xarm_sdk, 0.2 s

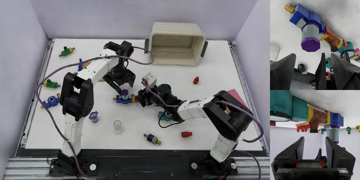R 334 7 80, 66 67 -34, -71 70 0, 51. L 341 84 111, 2 -1 -100, 71 -71 2, 62. Camera -184 49 954, 52 -1 -85, -1 -100 1
right.set_servo_cartesian([334.3, 6.6, 79.8, 180.0, 69.9, -134.8])
right.set_gripper_position(463)
left.set_servo_cartesian([340.6, 83.9, 111.0, 178.8, 0.0, 44.9])
left.set_gripper_position(561)

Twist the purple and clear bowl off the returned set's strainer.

right.set_servo_cartesian([333.7, 5.4, 78.0, 179.7, 69.6, -135.4])
right.set_gripper_position(449)
left.set_servo_cartesian([337.8, 86.0, 109.7, 179.9, 0.2, 45.0])
left.set_gripper_position(557)
